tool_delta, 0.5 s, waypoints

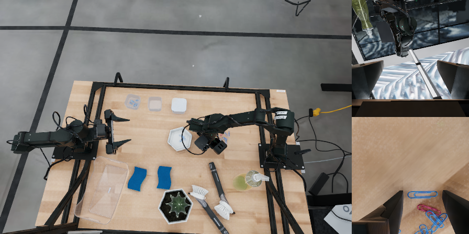R 178 1040 313, 0 100 0, -67 0 74, 39. L -188 850 299, 99 -3 12, -12 -17 98, 80. Camera 1052, 2 92 39, 100 -2 0

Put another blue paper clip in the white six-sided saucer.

R500499501500500500461 L500500500500500500500
